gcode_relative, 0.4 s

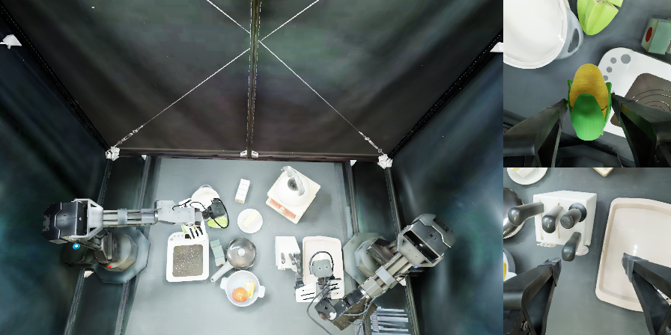R -71 -202 154, 63 18 -76, 19 -98 -7, 63. L 94 200 100, 13 9 -99, -88 -44 -15, 44. Camera -196 5 1225, 43 -1 -90, 2 -100 2

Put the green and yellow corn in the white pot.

T2 G91 G1 X46.7 Y-9.4 Z6.6 A0.0 B-0.1 C-0.8 S0.0
